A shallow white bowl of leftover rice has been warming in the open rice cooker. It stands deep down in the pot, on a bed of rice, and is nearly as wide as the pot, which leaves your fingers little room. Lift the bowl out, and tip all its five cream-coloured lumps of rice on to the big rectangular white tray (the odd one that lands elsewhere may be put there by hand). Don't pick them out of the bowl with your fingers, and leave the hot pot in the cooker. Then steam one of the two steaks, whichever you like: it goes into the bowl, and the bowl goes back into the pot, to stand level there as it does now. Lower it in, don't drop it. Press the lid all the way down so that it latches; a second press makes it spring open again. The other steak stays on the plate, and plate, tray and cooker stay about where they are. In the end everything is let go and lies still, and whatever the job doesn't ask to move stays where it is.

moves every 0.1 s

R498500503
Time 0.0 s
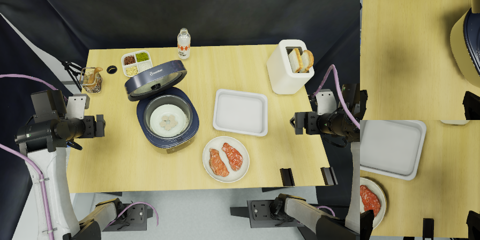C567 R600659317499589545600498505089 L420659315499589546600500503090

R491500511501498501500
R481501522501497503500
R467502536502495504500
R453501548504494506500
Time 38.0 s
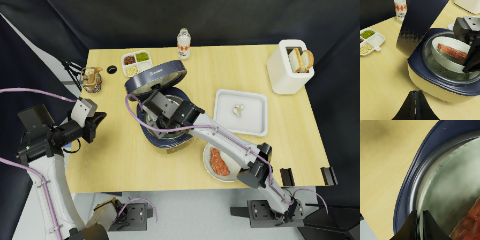C567 R470684323453586520563517576005 L432655322553551568579500438000

R501502500
R501502500
R501502500
R501502500
R501502500
R501502500
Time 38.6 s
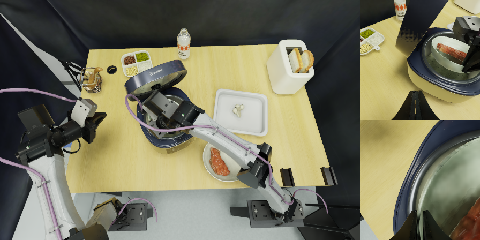C567 R470684323453586520563517576005 L432655322553551567579499438000

R501502500
R501507504495505502506 L500500500500500500506
R501513508490511504500
R499522511486515506500
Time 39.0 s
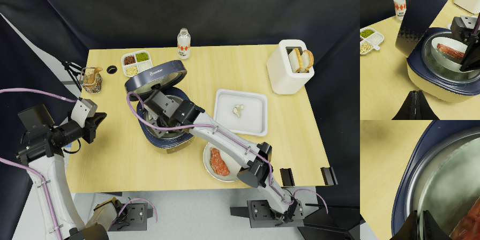C567 R470686325453586520567521571005 L432655322553551567579499438000

R496529512484517506500
R491534511483517506500
R486535509484517506500
R488534507485517506500
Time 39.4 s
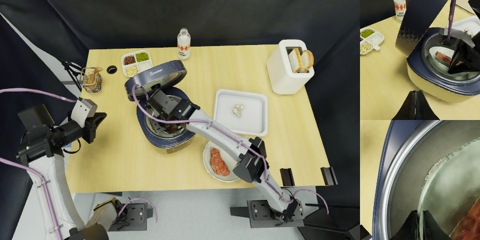C567 R469696329453587516578532554005 L432655322553551567579499438000

R491530507487518505500
R495536505488516503500
R498547501487514501500
R500557496488509498500
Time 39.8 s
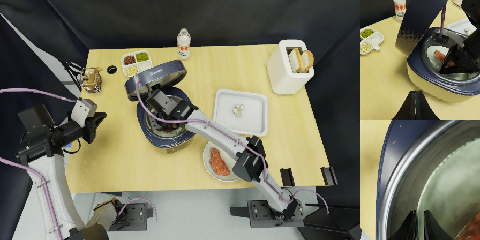C567 R465699333448583520581541542007 L432655322553551567579499438000

R505562494489506496506
R509555493489504494500
R513549493489503493506
R514542492489503492500
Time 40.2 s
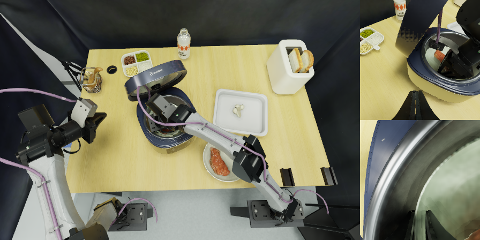C567 R463703333446581521580544540010 L432655322553551567579499438000

R515542492489503492500
R515536491489502492516
R515530491489502491516
R513523491490501492510
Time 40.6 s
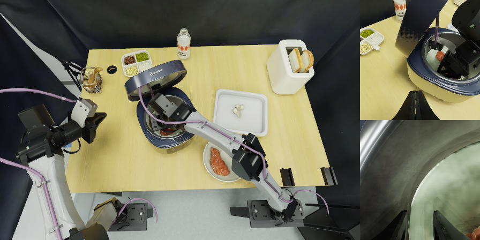C567 R465707335448583519583543536024 L432655322553551567579499438000

R508512488492500494500
R508496484496495495500
R509483483500490497500
R509470482503485498500
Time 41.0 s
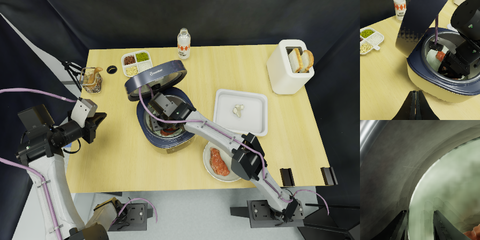C567 R466707334449584517582542538025 L432655322553551567579499438000

R509457481505482499500
R511446481507481501500
R511439481508481503500
R522445480510485501500
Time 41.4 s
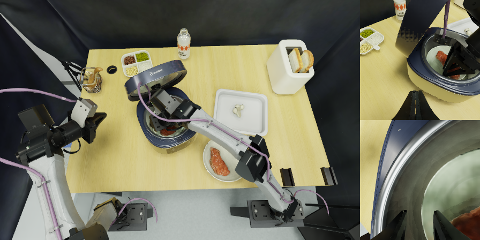C567 R467696331446582516575539554025 L432655322553551567579499438000

R531454479510490498500
R540464480510494495500
R540468485512496495500
R540472489513497495500
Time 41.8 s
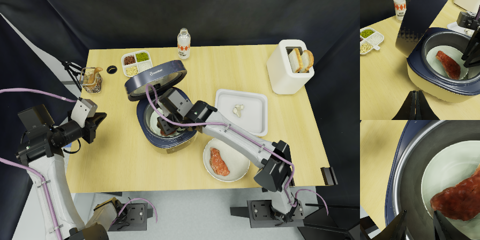C567 R478685325446582520572532562025 L432655322553551567579499438000

R541473491514498495500
R541472492515499495516 L502494513502502498500
R540471491515499495516 L505489525503504497500
R540470491515499494528 L507484537504506496500
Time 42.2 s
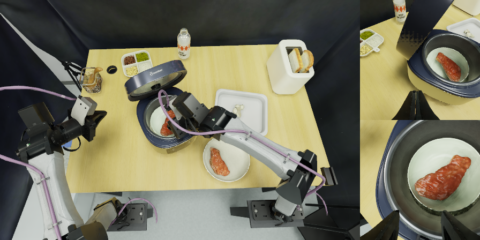C567 R489678323449581530572521566044 L433655325556550566577498437000

R540471491514499494520 L507480544505507496500
R541474491514499494529 L508477545506506495500
R543476490514499493520 L508477544507506495500
R544479490513499493521 L510477543507506495500
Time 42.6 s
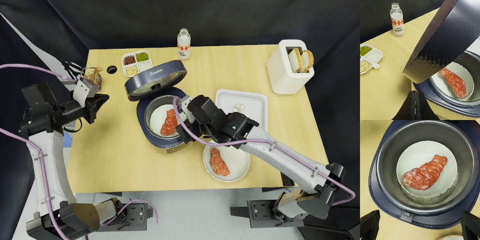C567 R501670320452578541573510568080 L434650338562545564573498431000

R543481490512499494511 L510477543506506494500
R544493489509500495506 L514479543506506494500
R544503488506500497500 L517481542506506494500
R541510487504499498500 L523486535505506494500
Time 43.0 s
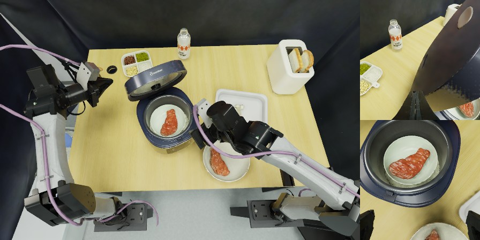C567 R514668318454575547573502568088 L438646350569538562568498426000

R534509489503499499500 L524489529505505495500
R526505490503498500500 L523491523504504496500
R514502492502497501500 L515492518504502497500
R512502492501497501500 L512494516504502498500
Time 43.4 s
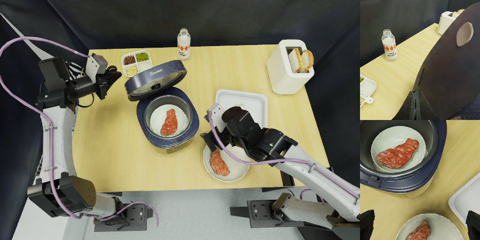C567 R523670317455574550574499567088 L445644355573533560564498423000

R511503491500497501500 L511495514503501498500
R512504490 L513498513502501498500
R511503490 L513500512
R510502491 L511503512501501498500
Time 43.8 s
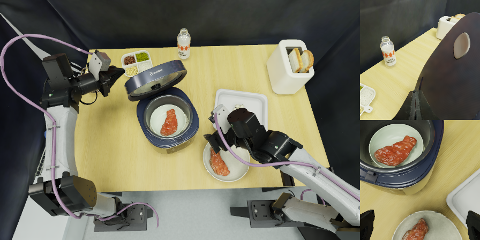C567 R526671316455573551574499567088 L448642357575530559562500422000

R510504491 L510505511
R510504491 L510507511
R509504490 L510507511500500499500
R506503491 L506507511
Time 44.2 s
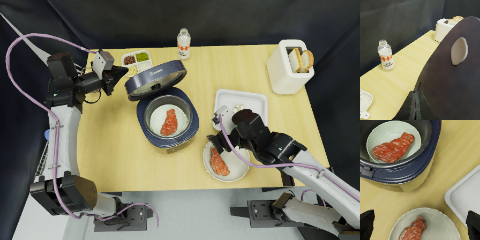C567 R528672315455573551574499567088 L451642358576528558561500421000

R503502492 L503507510
R502501493 L501506509
R501502493 L501507509
R502502493 L501508509
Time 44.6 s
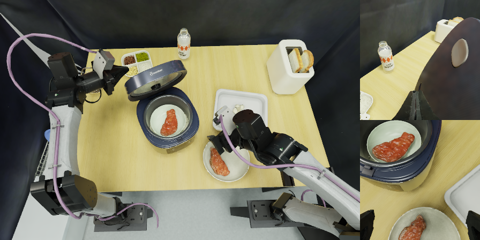C567 R529672315454573551574499567088 L451642358576528559561501421000

R502502493 L501508508
R502502493 L501508508
R502502493 L501508508
R502502493 L501508508
R502502493 L501508508
R502502493 L501507508
R502502494 L501507508
R502502496 L501507508
R501502497 L501507508
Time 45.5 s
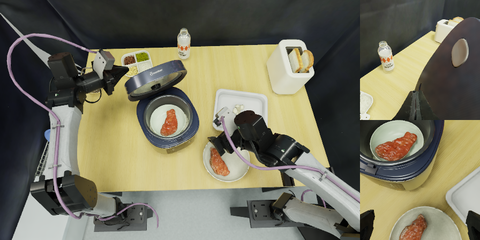C567 R529672314453573550573500569088 L451642358576528559561500421000

R501503498 L501507508
R501502498 L501507508
R501503498 L500504506
R502502498 L499501504
